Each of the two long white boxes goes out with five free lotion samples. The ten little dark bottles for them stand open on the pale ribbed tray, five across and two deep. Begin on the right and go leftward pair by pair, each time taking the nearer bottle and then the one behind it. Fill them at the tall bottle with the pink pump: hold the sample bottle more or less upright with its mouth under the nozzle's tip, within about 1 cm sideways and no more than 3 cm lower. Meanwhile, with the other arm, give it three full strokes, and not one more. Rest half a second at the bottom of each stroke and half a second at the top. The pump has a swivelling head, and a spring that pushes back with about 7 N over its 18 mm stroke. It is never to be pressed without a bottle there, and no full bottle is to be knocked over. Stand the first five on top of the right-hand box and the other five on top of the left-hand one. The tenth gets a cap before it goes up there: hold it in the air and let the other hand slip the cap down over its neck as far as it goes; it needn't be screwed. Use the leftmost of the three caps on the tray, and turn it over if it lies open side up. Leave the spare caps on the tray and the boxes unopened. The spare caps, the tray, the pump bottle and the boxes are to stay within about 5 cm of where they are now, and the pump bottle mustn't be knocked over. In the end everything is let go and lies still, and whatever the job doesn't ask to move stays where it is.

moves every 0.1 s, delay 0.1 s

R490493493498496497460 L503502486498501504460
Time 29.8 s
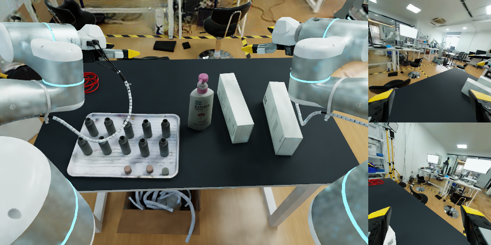C551 R568630460441533574573483566133e649574312 L448634448562539568577481440133e364567305

R480486486496492495460 L507503471497502508460
R465475477493486491460 L513507451495505512460
R455469471491482488460 L517510437493506515460
R451463469492481486460 L518513431492506517464
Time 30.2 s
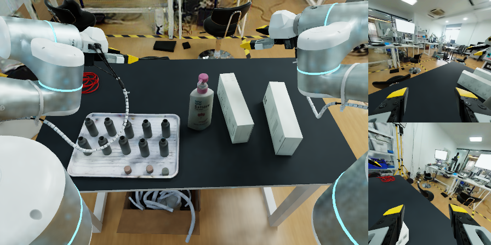C551 R558622452434546560559483579079e645554313 L451635433558552563577489437078e366554303

R450465468491481487460 L521514428491507517480
R451466468491481487460 L521516428492509516494
R454464470492481487460 L520517428493510515500
R454463470492481487467 L519519428495515508500
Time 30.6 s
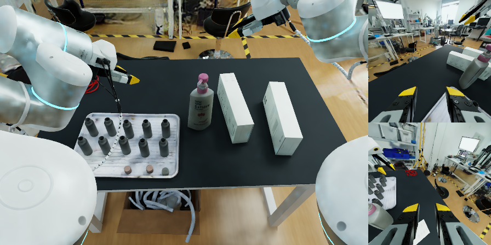C551 R537610437431565532532487594018e630521314 L457640407550570552571501430058e373532300

R456462472492481487482 L520519429497522502500
R458463475492482488500 L512519432498522499500
R460465477493484489500 L508518435499521499500
R470474485496488492500 L508518438499520499500
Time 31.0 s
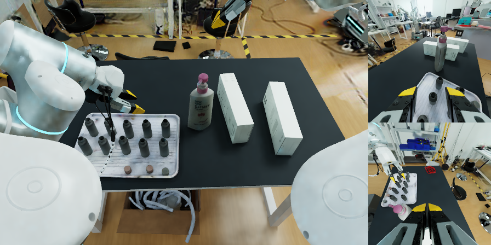C551 R520597424439579505505498600000e614504315 L466648380563572530542501409058e372528290

R478482490498492494500 L508518441499519499500
R491492496498496497500e498502506 L506515456499514500500
R496496500e507508506 L504511469498509500500e494507484
R499499503 L502506484499504500500e494508490
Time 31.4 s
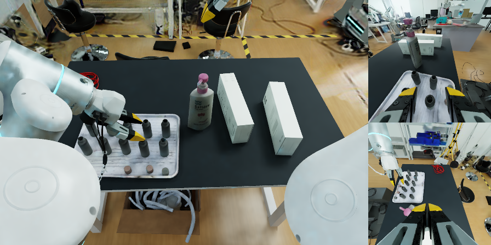C551 R515592421443582498497500600000e607500316 L471654361568572514519500402058e370528281

L496503498
L496501501
hold
hold
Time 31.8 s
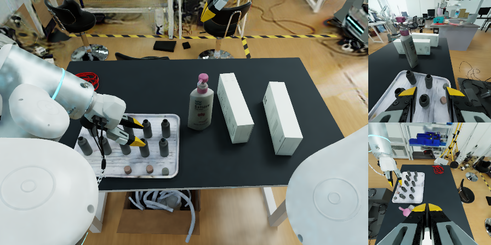C551 R515592422443582498497500600000e609502317 L469655361568572515521501402058e368533284

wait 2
L510512503
L519523506
L532535504
Re507505501 L536540504498503500500
Re508507502 L533536501498503500500
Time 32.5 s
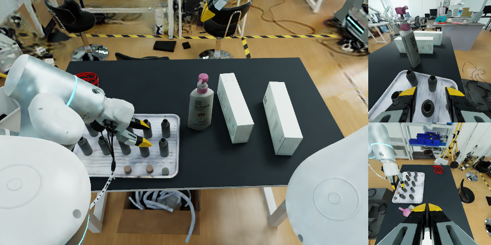C551 R515592422443582498497501600000e609502317 L477664365568572517522501403058e368541296

L527530500499503500500e506533545
L520525498
L515522500
L509514499499501501460
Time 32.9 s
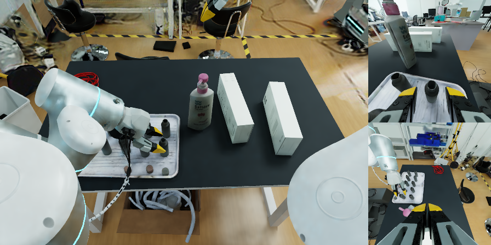C551 R514592422443582498497500600000e610503318 L485674366568572515521501402058e369552310

L505506498499501500460
L501501500500500500470
L500500500500500500481
L500500500500500500481
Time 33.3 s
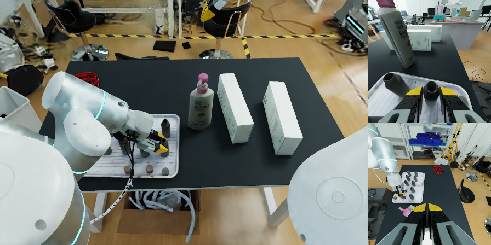C551 R514592422443582498497500600000e611504317 L486675365568572514520500402033e370553314

L500500500500500500481
R501510487 L508487505
R502521475 L516473510
R505535458 L530455518
R507541451 L540444522501501500490
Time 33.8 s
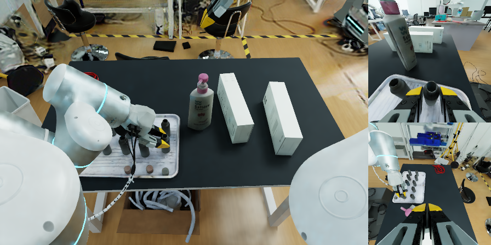C551 R515599414443582499497499600000e614504315 L490668369567573514522498403033e376545317

R506537457 L541449523499489502490
R504531468 L539459520496477504490
R503527481 L544470510493476505490
R503528485 L547472507493477506490
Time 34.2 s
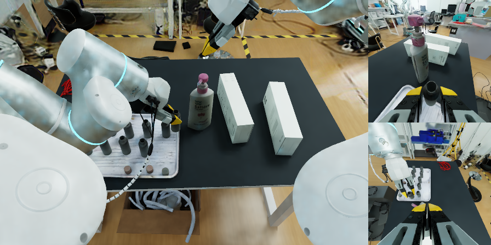C551 R516611401443582499497500600000e619506311 L499652380555578530554494416033e397526328

R502528491 L544474509495481505490
R500528494 L541474511496485503490
R500518497 L531479517499494501490
R501508497 L521484522e521486495
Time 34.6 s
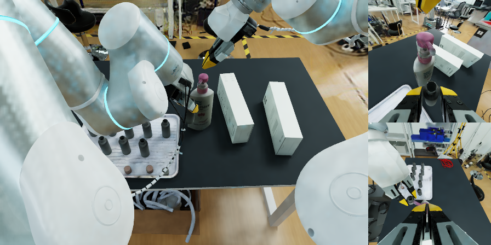C551 R516621399443582498497501600000e620509313 L512644385543583535573491432033e424508335

L509491517
L499496512
L499499503
hold
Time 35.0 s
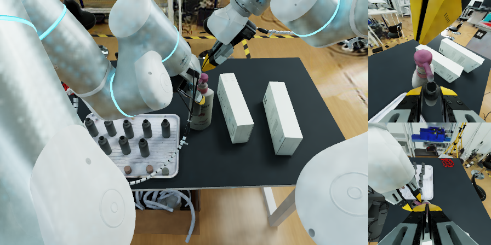C551 R516621399443582498497500600000e620509314 L514642389543583536573492432033e428506334

hold
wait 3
R500506500
R501513500
R500520498
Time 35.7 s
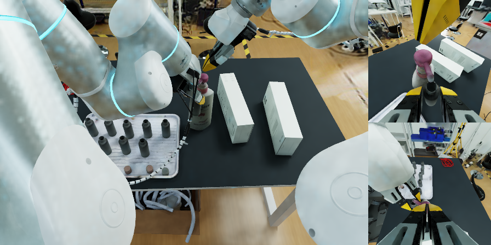C551 R517623400443582499497500600000e620510314 L514642389543583536572492432033e428506334

R499523497
R499518497
R500514496
R499509497
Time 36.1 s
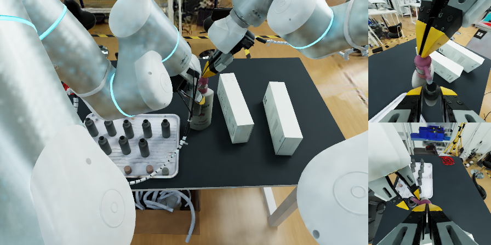C551 R517629400443582499498500600000e621512317 L514642389543583536572492432033e428506334

R499508497
R499506497
R500504497
R499503497
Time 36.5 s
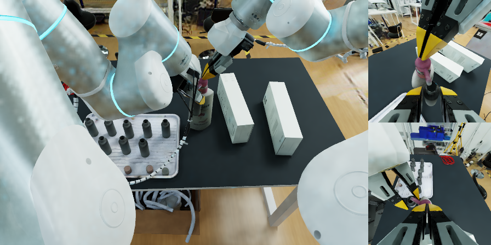C551 R517630400442582499498499600000e621512318 L514642389543583536572492432033e428506334

R499504497
R499504497
R500503497
R500503497
R500504497
R500504497
R500503497
R500496496
R499489495
R499484498
R499484500
R500491500
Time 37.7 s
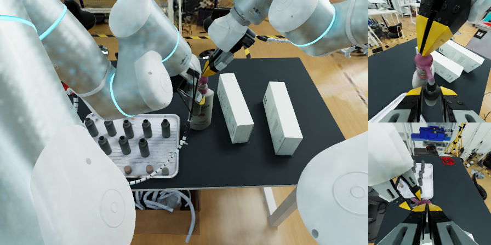C551 R517625399443582498497500600000e621511315 L514642389543583536572492432033e428506334

R500497501
hold
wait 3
R499509499
R499518498
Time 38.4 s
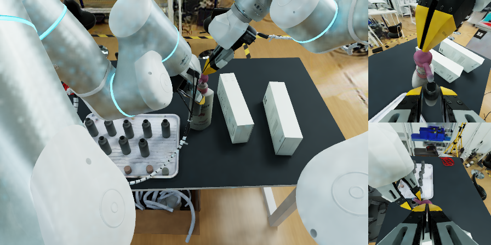C551 R517626400443582499498500600000e621511316 L514642389543583536572492432033e428506334

R499519496
R500515495
R500510496
R500509496
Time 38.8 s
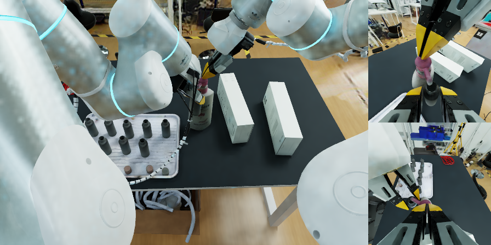C551 R517630399443582499498500600000e620512318 L514642389543583536572492432033e428506334

R500506496
R500505496
R500505496
R500505496
R500505496
R500505495
R500497495
R500489495
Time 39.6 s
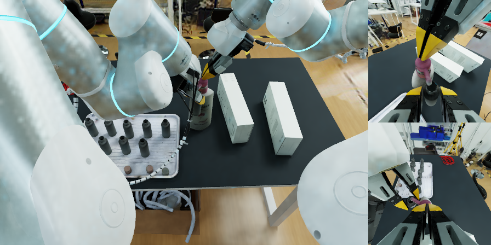C551 R517629399443582498497500600000e621512317 L514642389543583536572492432033e428506334

R500484499
R500483502
R501491501
R500497500
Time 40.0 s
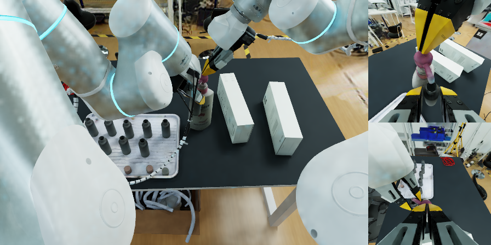C551 R517624399443582498497500600000e620510315 L514642389543583536572492432033e428506334

hold
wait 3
R500509499
R500518498
R500519496
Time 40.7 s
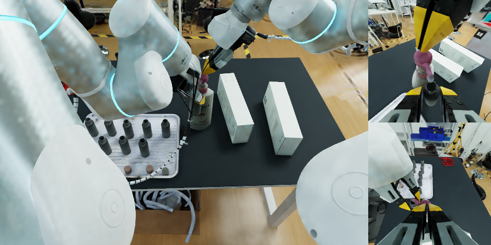C551 R517627399443582499498500600000e620511316 L514642389543583536572492432033e428506334

R500515495
R500511497
R500509497
R500507497
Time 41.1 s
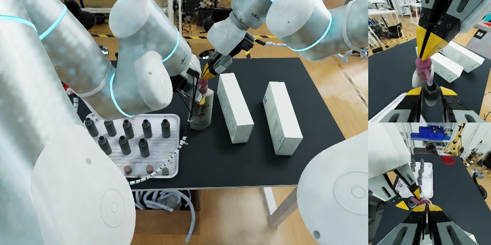C551 R517630399443582499498500600000e620512318 L514642389543583536572492432033e428506334

R500505497
R500505496
R500505496
R500505496
R500505496
R500505496
R500505496
R500505496
R500505496
R501497496
R501489495
R500484499
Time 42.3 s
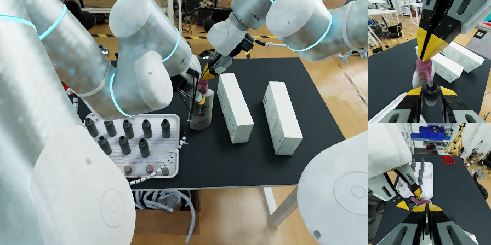C551 R517627398443582498497500600000e621511317 L514642389543583536572492432033e428506334

R500484502
R500491502
R501497501
hold
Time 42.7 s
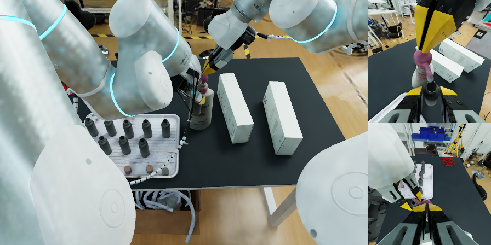C551 R517624399443582498497500600000e620509314 L514642389543583536572492432033e429506334

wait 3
R500484504 L503498485504497499490
R501468507 L506496471507493499490
R503451530 L521504468505494499490
R506447545 L533507481504496499490
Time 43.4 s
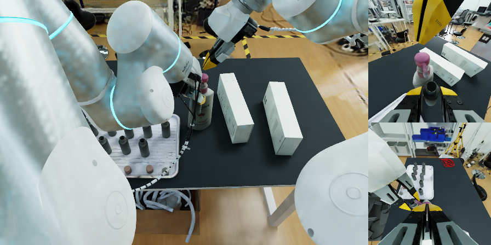C551 R517615401443582496496502600000e619507313 L514639386540578549579498439033e435509339

R507447555503501500500 L542506489504497497490
R506450554 L552505484503497495490
R503463542 L561507499502497496490e527573553
R502473532 L577508510501498495490
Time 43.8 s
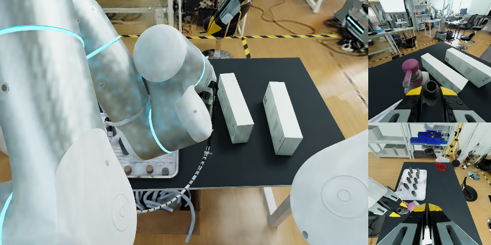C551 R520595421443582498497500600000e614504315 L529640390534572560585505447033e448529356

R501488515 L586504522500499494490
R499495506 L582504527498499495490e535582532
L579502532498498494490e537588524
L578503532497497494490
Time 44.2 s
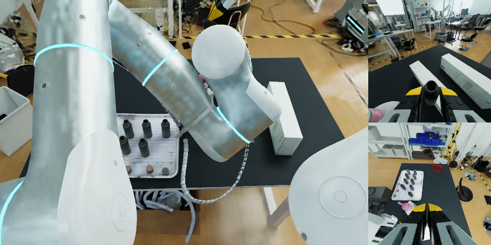C551 R520592424443582499498500600000e612504317 L552640401534571562585505447033e460557366

L573507533496496495490
L573509533495495494490
L572518530493494492490e579592471
Re504504502 L572528528492494495490e587552462
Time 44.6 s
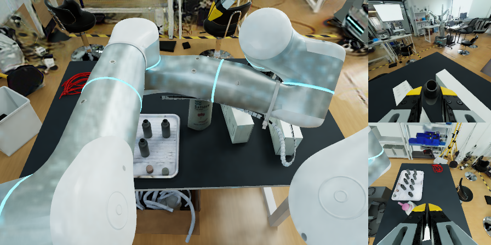C551 R520593424443582499497500600000e612504317 L580637419536568564586502449033e485592364

Re504504502 L557534526495496500490e578523463
L546536522495496501490e568509465
L527531511496497502490
L514522505497498502490
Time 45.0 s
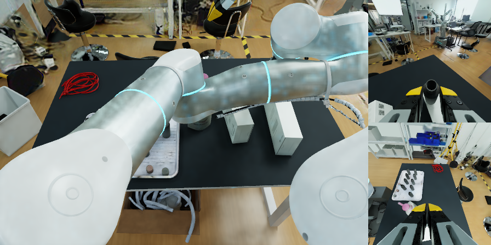C551 R520593424443582498497500600000e613505317 L595645428535570562588499452033e503599355

L507517501
L504513500
L502508499
L501504498
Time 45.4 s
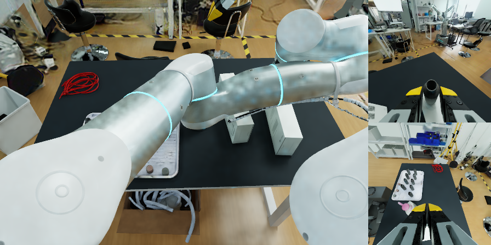C551 R520593424443582499497500600000e613505317 L596649429534571562588500452033e508599352

L501503498
L501503498
L501503498
L501503498
L501503498
L501503498
L501503498500500500515
L501503498500500500515
L501503497500500500511
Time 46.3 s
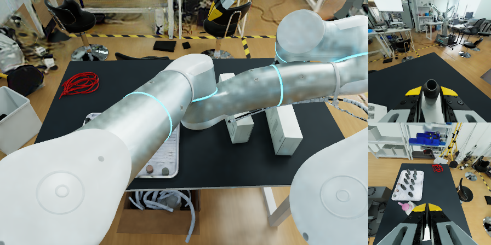C551 R520593424443582499497500600000e613505317 L596650429533571562588500453046e509600352

L502501498
hold
hold
L492493488
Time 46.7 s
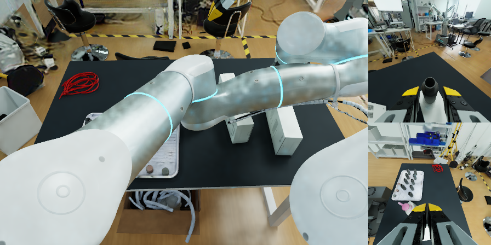C551 R520593424443582499497500600000e613505317 L597650429534571562588500452046e506601353

L484487475
L471483463501503500500
L460480458501504499500
L451481460503510499500
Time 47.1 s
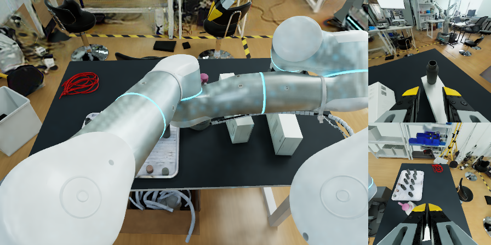C551 R520593424443582499497500600000e613505317 L583651411533574559588498452046e489595361

L447480464504514498500e406407540
L440477466506517500511e410368527
L426479465508518503511e418362507
L412493464507517506506e423384490
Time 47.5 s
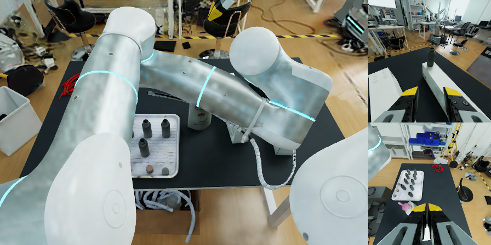C551 R520593424443582499497500600000e613505317 L569645395551568553576493435056e461568367

L406503465505515508500
L411507467503513507500
L413511470501511506500e429459474
L412514476500511505500e419472468
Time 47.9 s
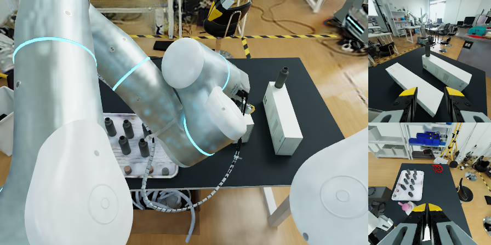C551 R520593424443582499497500600000e613505317 L543644381560567543559499419056e432544359

L412517478499511504500
L406523495499511505500
L403525510499510505500
L402524529500507504500
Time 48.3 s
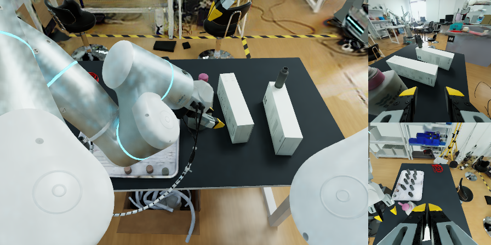C551 R520593424443582499497500600000e613505317 L517652374567570526537499407056e400540340

L408520534500507503500
L413516533501506502500
L417513531502506501500
L435510524501504501500
